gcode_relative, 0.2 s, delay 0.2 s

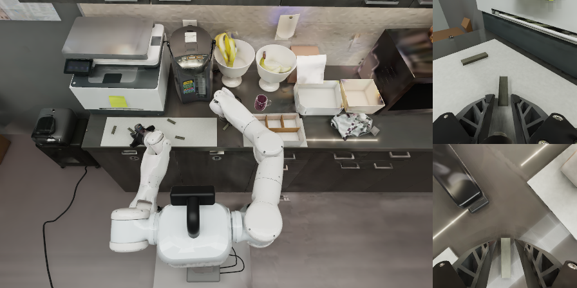R 594 -149 16, 20 -17 -96, -65 -76 0, 21. L 542 339 14, 56 64 -52, 75 -66 0, 20. Camera -158 -44 1167, 48 -3 -88, -3 -100 2

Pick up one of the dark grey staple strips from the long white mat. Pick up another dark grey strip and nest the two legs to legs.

T1 G91 G1 X0.2 Y-0.2 Z0.0 A-0.1 B0.3 C-0.4 S7.8
T2 G91 G1 X0.1 Y0.2 Z-0.5 A0.4 B0.2 C0.1 S7.8
